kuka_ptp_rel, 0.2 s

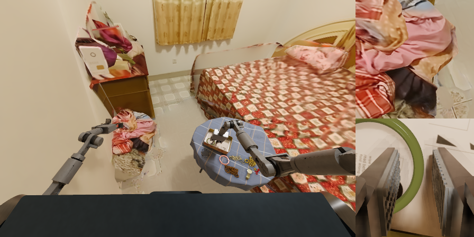R joints -72 99 101 -61 3 64 23, 552 -321 26, 20 -6 -98, -30 -95 -1, 21. L joints 74 104 -95 -80 9 44 -19, 612 440 195, 75 0 -66, 1 -100 1, 81. Torso joints 180. Base. Camera 60 -1 911, 64 -1 -76, -1 -100 1

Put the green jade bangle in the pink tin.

R: GRIP(26.0)
